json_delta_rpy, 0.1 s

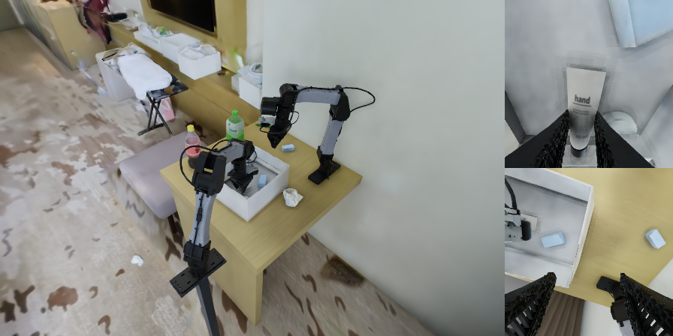R 164 -200 220, 6 8 -99, 33 -94 -5, 86. L 163 38 69, -1 2 -100, -99 -12 1, 33. Camera -546 628 1040, 54 -51 -67, -68 -73 0

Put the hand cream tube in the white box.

{"left": {"grip": 0.28}}
